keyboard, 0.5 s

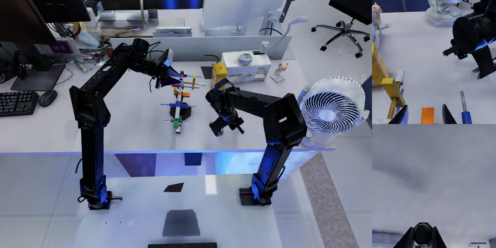R 213 770 507, 45 87 22, -43 -1 90, 17. L -39 605 612, 92 40 -8, -8 -1 -100, 30. Camera 835, -1 84 54, 100 1 0

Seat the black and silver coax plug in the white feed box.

R> a53 r62 s1 i1 e11 j26 x17 L> a52 r33 s44
